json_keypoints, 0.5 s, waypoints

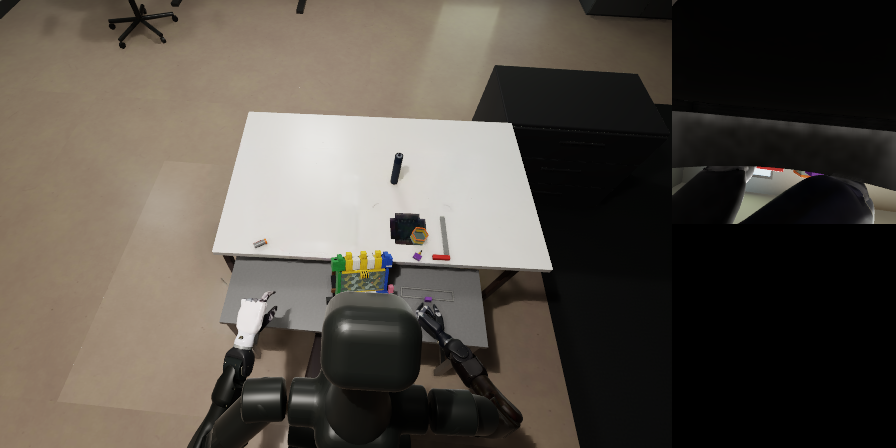R 400 -282 -58, 93 -14 -35, 12 99 -9, 35, tips -10 83 174, -11 136 187, -17 88 124, -37 96 123, -56 103 119. L 306 261 162, 73 -44 -53, 62 10 77, 45, tips -11 88 166, -12 156 169, 6 108 114, 22 106 114, 43 109 112. Camera -90 49 1281, 53 3 -85, 6 -100 1
{"right": {"points": [289.2, -264.6, -15.7, 397.0, -309.1, -55.3, 403.5, -254.8, -60.4], "thumb": [-9.9, 83.2, 173.7], "index": [-10.5, 136.0, 186.8], "middle": [-16.8, 88.4, 124.3], "ring": [-36.7, 96.4, 123.3], "little": [-56.1, 102.9, 119.4]}, "left": {"points": [218.6, 314.2, 225.5, 326.0, 264.8, 187.2, 285.7, 258.1, 137.1], "thumb": [-10.5, 88.4, 166.3], "index": [-12.2, 155.8, 169.3], "middle": [6.1, 108.5, 113.8], "ring": [22.4, 106.3, 113.7], "little": [42.8, 108.7, 112.5]}}

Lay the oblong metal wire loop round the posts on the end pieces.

{"right": {"points": [315.1, -269.7, -19.7, 423.7, -314.3, -59.1, 429.3, -253.8, -64.8], "thumb": [-9.9, 83.6, 173.6], "index": [-10.5, 135.6, 186.7]}, "left": {"points": [218.6, 314.0, 225.5, 327.8, 265.0, 189.3, 283.9, 257.8, 134.8], "thumb": [-10.5, 88.9, 166.3], "index": [-12.2, 155.3, 169.3]}}
